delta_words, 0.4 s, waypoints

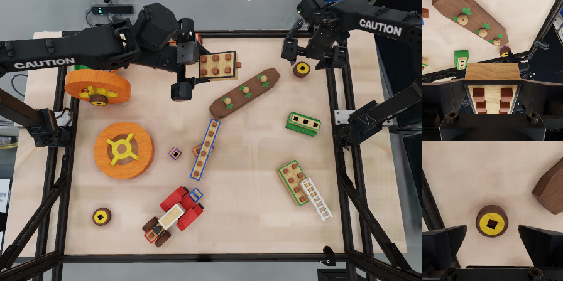R 305 748 400, 0 100 -1, -98 0 20, 74. L -14 588 310, 78 62 12, 3 -23 97, 63. Camera 805, 0 98 20, 100 0 0

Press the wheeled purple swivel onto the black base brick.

R right 1 down 23 tipaway 0 open 1 L right 0 tipaway 0 close 41
